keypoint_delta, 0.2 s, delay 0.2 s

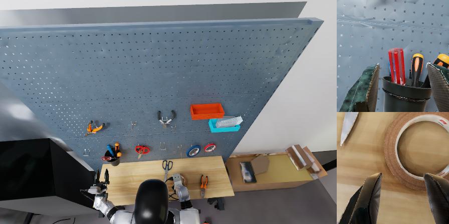R 52 1091 268, -10 90 42, 97 0 24, 44. L -390 856 287, -2 -48 88, 100 -6 -1, 45. Camera 1145, 0 75 66, 100 1 0

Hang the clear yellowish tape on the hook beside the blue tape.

R493498502493499498501500503 L500500500504501500495502500
